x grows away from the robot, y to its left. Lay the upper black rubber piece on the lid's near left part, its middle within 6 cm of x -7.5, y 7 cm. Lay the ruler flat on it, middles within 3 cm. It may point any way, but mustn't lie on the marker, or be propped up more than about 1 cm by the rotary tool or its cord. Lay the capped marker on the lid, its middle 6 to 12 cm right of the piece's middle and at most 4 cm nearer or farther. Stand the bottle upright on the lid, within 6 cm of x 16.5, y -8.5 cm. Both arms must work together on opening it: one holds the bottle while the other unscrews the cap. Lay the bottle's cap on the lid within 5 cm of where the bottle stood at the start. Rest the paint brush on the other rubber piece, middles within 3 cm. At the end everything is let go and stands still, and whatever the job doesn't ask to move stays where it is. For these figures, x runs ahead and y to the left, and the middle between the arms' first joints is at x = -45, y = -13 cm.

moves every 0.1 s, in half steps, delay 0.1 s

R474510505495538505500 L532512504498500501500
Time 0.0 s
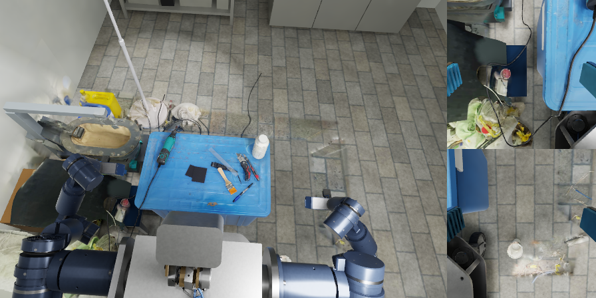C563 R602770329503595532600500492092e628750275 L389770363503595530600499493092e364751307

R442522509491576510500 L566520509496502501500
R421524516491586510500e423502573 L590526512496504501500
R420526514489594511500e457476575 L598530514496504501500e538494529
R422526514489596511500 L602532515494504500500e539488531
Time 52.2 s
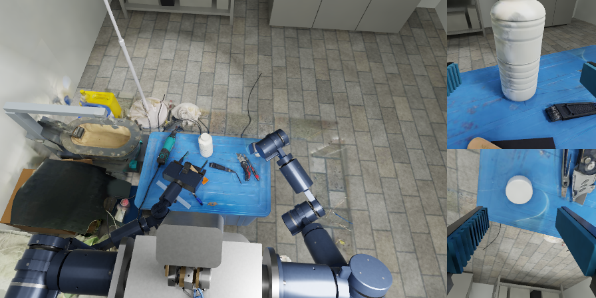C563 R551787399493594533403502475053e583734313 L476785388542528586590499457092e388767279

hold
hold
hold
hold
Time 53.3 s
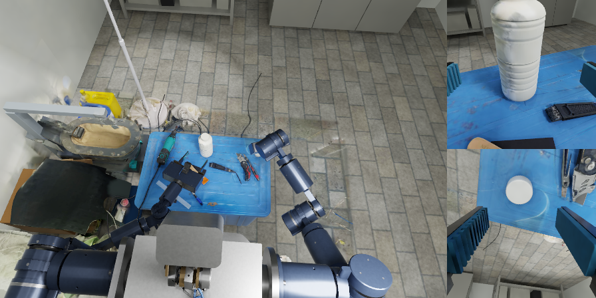C563 R551787399493594533403502475053e583734313 L476785388542528586590499457092e388767279

done
